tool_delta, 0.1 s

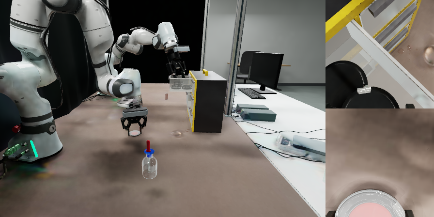R -152 453 909, 0 100 1, -96 0 -29, 62. L 105 182 1123, 28 91 -31, -74 0 -67, 69. Camera 462, 0 32 95, 100 -1 0

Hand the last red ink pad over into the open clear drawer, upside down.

R501502500500500500460 L500500500500500500499
